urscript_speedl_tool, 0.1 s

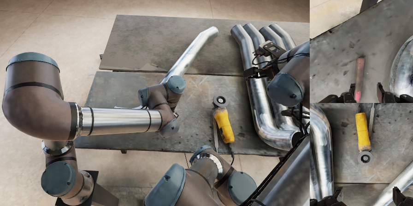R 415 496 472, 2 87 49, -100 0 4, 88. L 64 820 479, -11 99 8, -82 -13 56, 40. Camera 924, 2 82 57, 100 -2 0

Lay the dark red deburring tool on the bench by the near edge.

speedl(in_tool([0.000, 0.000, 0.000, 0.00, 0.00, 0.00]), a=5) # right
rq_move(0) # right
speedl(in_tool([-0.013, -0.018, 0.038, -0.02, 0.01, 0.11]), a=5) # left
rq_move(137) # left
